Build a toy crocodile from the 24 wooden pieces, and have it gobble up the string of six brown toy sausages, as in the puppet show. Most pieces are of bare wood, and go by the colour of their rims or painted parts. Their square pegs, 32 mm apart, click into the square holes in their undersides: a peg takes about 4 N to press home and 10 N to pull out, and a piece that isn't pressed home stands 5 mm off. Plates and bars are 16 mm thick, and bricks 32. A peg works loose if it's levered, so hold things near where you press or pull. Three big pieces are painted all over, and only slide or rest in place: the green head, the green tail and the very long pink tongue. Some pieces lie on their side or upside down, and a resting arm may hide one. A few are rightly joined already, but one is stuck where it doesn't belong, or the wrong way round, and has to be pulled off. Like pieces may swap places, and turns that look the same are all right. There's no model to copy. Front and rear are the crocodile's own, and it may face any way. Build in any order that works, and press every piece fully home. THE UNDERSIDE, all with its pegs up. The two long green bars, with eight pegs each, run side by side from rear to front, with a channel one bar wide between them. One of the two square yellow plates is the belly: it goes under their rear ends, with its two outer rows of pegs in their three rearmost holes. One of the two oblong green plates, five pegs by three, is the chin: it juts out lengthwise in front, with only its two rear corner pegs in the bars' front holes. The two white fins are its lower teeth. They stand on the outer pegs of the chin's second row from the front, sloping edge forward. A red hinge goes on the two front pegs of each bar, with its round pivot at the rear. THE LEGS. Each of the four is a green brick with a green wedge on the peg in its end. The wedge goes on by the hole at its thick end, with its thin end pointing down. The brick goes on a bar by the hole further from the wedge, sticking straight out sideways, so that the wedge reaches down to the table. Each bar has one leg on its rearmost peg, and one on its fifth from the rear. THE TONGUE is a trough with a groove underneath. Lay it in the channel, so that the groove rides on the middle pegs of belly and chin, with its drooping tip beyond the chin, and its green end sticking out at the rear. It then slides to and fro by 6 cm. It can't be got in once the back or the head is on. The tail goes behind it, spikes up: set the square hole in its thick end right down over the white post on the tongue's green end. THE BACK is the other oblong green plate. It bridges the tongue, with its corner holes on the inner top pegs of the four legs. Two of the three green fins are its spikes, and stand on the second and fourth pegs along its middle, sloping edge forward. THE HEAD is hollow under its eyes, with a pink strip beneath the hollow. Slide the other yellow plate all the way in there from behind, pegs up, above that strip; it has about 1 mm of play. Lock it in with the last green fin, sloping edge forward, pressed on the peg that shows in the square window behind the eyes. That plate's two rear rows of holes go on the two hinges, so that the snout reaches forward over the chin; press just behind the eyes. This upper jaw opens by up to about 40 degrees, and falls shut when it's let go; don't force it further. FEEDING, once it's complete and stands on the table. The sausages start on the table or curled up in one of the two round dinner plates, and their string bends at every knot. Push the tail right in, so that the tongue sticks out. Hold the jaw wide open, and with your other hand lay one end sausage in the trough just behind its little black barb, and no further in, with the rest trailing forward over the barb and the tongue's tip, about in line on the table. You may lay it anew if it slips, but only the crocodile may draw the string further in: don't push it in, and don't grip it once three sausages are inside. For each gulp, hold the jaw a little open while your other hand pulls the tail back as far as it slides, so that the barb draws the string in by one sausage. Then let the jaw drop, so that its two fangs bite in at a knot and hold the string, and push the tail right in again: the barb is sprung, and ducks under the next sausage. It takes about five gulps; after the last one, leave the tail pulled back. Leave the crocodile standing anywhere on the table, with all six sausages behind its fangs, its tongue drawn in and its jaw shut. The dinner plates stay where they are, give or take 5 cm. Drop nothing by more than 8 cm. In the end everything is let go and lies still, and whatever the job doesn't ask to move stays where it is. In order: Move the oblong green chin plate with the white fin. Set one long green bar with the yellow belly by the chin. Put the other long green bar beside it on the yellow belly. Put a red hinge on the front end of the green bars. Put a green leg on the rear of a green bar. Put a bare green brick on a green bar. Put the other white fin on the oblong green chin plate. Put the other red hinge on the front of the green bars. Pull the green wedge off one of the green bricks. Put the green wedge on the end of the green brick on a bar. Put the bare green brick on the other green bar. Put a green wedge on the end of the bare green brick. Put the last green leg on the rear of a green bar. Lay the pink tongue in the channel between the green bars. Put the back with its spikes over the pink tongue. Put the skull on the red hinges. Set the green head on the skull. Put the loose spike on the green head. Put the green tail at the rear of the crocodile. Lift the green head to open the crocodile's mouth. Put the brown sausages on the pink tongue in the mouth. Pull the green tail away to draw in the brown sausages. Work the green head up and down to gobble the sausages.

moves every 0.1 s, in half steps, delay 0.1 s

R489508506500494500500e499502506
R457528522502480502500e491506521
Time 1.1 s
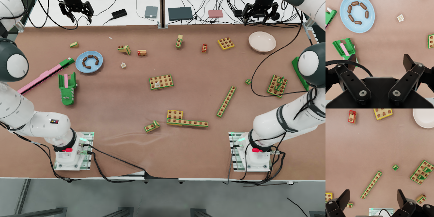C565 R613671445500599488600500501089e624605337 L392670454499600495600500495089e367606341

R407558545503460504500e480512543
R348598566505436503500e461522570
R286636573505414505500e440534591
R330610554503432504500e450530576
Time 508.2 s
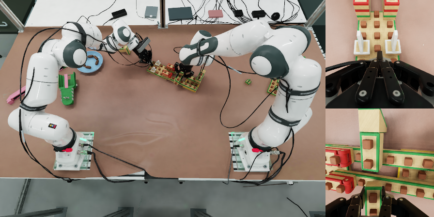C565 R522757427468595492585524454032e595620358 L477764458559572463449497414000e387655391

R477522495504506469490 L488540504507504505500
R481522497505506465490 L488540504507504505500
R488524500507504463490 L488540504507504505500
R493524507507504461490 L488540504507504505500
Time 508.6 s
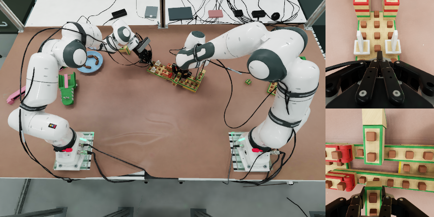C565 R520757424480598495587515452032e592620356 L477764458559572463449497414000e387655391

R498522514509504460490 L488540504507504505500
R501522518509504460490 L488540504507504505500
R499520522508502469490 L488540504507504505500
R499520522505502479490 L488540504507504505500
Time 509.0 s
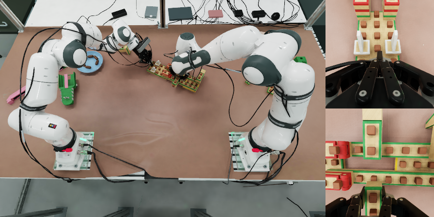C565 R519758423495600498588504452032e587621353 L477764458559572463449497414000e387655391

R501520524504502485490 L488540504507504505500
R505520523504502487490 L488540504507504505500
R507520523504502487490 L488540504507504505500
R507520521502502488490 L488540504507504505500
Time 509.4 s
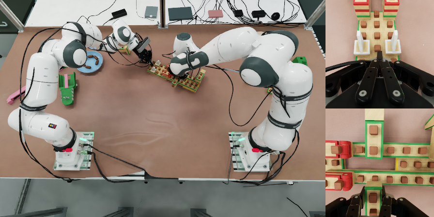C565 R519758424497600499588503452032e586622353 L477764458559572463449497414000e387655391

R503520518503502490490 L488540504507504505500
R500518512501502492490 L488540504507504505500
R500518512503502493490 L488540504507504505500
R500518512503502495490 L488540504507504505500
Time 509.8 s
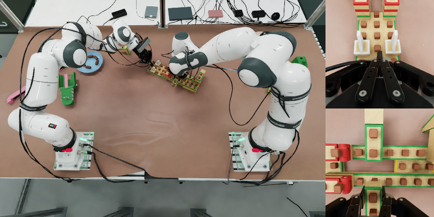C565 R519758424499600498588500452032e585623353 L477764458559572463449497414000e387655391

R500518512 L488540504507504505500
R500518512 L488540504507504505500
R500518512 L488540504507504505500
R501502506502500500490 L488540504507504505500
R502486502499498506490 L488540504507504505500
R509484507495498521490 L488540504507504505500
R518482512491496536490 L488540504507504505500
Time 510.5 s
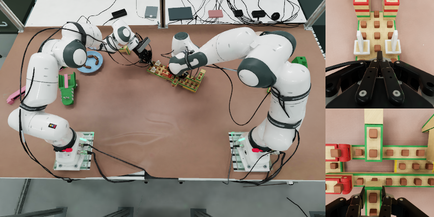C565 R519758425499600498588500452032e586623354 L477764458559572463449497414000e387655391

R518482512491498534490 L488540504507504505500
R526482510491498536490 L488540504507504505500
R519482503493498533490 L488540504507504505500
R510478497493498535490 L488540504507504505500
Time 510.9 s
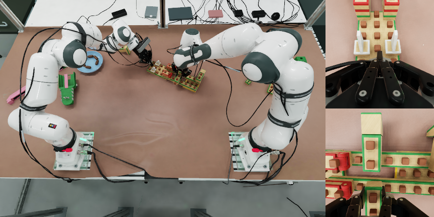C565 R523758428484598492587511452032e590622357 L477764458559572463449497414000e387655391

R507478495496498531490 L488540504507504505500
R505484493497498525490 L488540504507504505500
R503490493499500518490 L488540504507504505500
R499494492500500516490 L488540504507504505500
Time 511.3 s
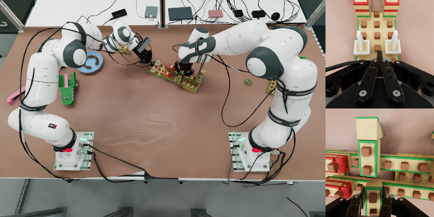C565 R525758429473596488586518453032e594622359 L477764458559572463449497414000e387655391

R495492493502500512490 L488540504507504505500
R495492493503500510490 L488540504507504505500
R495490495503500510490 L488540504507504505500
R493488495503500510490 L488540504507504505500
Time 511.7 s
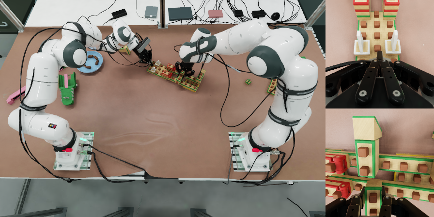C565 R525759428472595488586520453032e594622360 L477764458559572463449497414000e387655391

R495488497501502508490 L488540504507504505500
R497488496501502508490 L488540504507504505500
R499488496501502506490 L488540504507504505500
R501488496 L488540504507504505500
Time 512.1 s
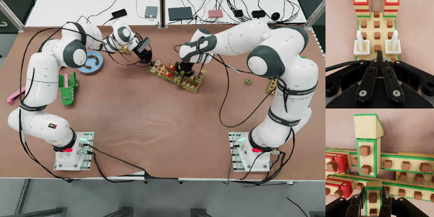C565 R524758428469594488585522453032e595621360 L477764458559572463449497414000e387655391

R501490496 L488540504507504505500
R499492496 L488540504507504505500
L488540504507504505500
L488540504507504505500
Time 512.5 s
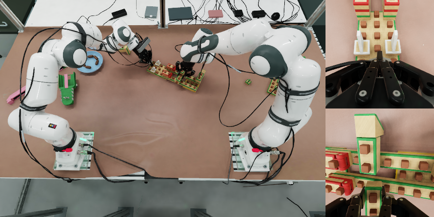C565 R524757428468594489585523452032e596620359 L477764458559572463449497414000e387655391

L488540504507504505500
R500504502 L488540504507504505500
R500504502 L488540504507504505500
R498504502 L488540504507504505500
R498504502 L488540504507504505500
R498504502 L488540504507504505500
R498504502 L488540504507504505500
R498504502 L488540504507504505500
R498504502 L488540504507504505500
R498504502 L488540504507504505500
R498504502 L488540504507504505500
R498504502 L488540504507504505500
R499504504 L488540504507504505500
R499502504 L488540504507504505500
R499502504 L488540504507504505500
R499500504 L488540504507504505500
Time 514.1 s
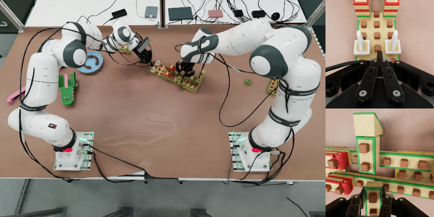C565 R525757427468594489585523452032e596620359 L477764458559572463449497414000e387655391

R499500504 L488540504507504505500
R499504504 L488540504507504505500
R499508504 L488540504507504505500
R499512504 L488540504507504505500
R499514504 L488540504507504505500
R498514502 L488540504507504505500
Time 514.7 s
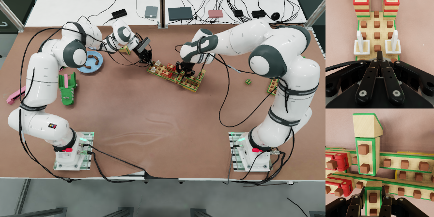C565 R524758428468594489585523452032e596621360 L477764458559572463449497414000e387655391

R498514502 L488540504507504505500
R498512502 L488540504507504505500
R498512502 L488540504507504505500
R492512499 L488540504507504505500
R488512498 L488540504507504505500
R481512495 L488540504507504505500
R477512493 L488540504507504505500
R470512490 L488540504507504505500
R466512489 L488540504507504505500
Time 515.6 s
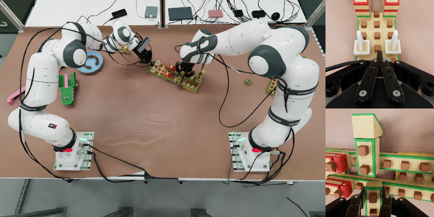C565 R524758428468594489585523452032e595621360 L477764458559572463449497414000e387655391

R470512488 L488540504507504505500
R470514486 L488540504507504505500
R469514484 L488540504507504505500
R469514484 L488540504507504505500
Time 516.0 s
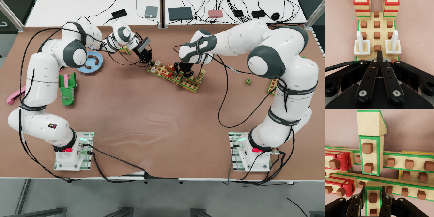C565 R522758428468594489585524453032e594622360 L477764458559572463449497414000e387655391

R469514484 L488540504507504505500
R471514484503502490490 L488540504507504505500
R471514484505502481490 L488540504507504505500
R471514484508502473490 L488540504507504505500
R473514484509502466490 L488540504507504505500
R475516483509502466490 L488540504507504505500
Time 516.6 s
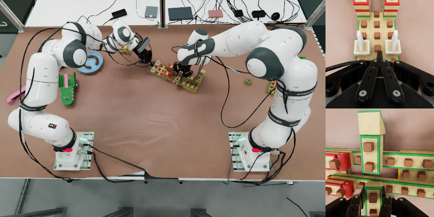C565 R522758428477597493586517452032e592622358 L477764458559572463449497414000e387655391

R478516485507500465490 L488540504507504505500
R482516490507500465490 L488540504507504505500
R489510493507500465490 L488540504507504505500
R491508495506500473490 L488540504507504505500
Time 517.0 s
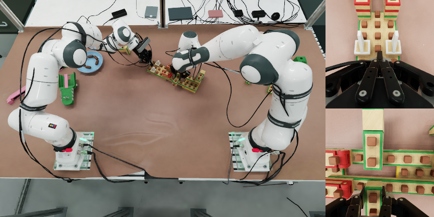C565 R520759426492600497587505451032e587623355 L477764458559572463449497414000e387655391

R491506495503500481490 L488540502507504505500
R493506497502500488490 L488540502507504505500
R493506497501500492490 L488540502507504505500
R493506497501498492490 L488540504507504505500
